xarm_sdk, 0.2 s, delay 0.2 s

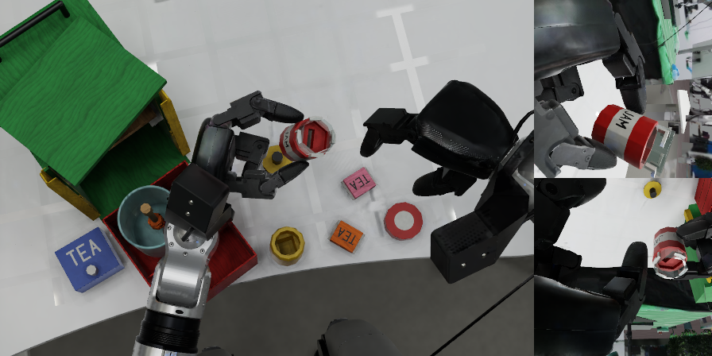R 278 -122 233, -2 43 -90, 69 66 30, 55, tips -11 53 131, -9 119 130, -47 46 60. L 334 -31 207, -8 -100 1, -98 7 -20, 41, tips 0 -60 129, 0 -109 136, -43 -44 60. Camera 124 45 951, 23 -5 -97, -20 -98 0
right.set_servo_cartesian([278.1, -122.2, 232.6, 161.7, -17.9, 139.9])
right.set_gripper_position(480)
right.move_thumb(-10.9, 53.4, 131.1)
right.move_index(-9.2, 118.8, 129.5)
right.move_middle(-46.5, 45.6, 60.5)
left.set_servo_cartesian([333.7, -31.5, 207.0, -87.6, -78.2, 173.3])
left.set_gripper_position(366)
left.move_thumb(0.4, -60.1, 128.7)
left.move_index(-0.4, -109.2, 135.5)
left.move_middle(-43.1, -43.6, 59.7)

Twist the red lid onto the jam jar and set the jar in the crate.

right.set_servo_cartesian([258.4, -156.2, 134.2, 175.3, -3.5, 133.3])
right.set_gripper_position(560)
right.move_thumb(-11.0, 52.9, 131.2)
right.move_index(-9.3, 119.5, 129.6)
right.move_middle(-46.5, 45.6, 60.4)
left.set_servo_cartesian([335.6, -30.4, 206.0, -89.2, -78.1, 175.6])
left.set_gripper_position(0)
left.move_thumb(0.4, -60.2, 128.7)
left.move_index(-0.5, -109.3, 135.6)
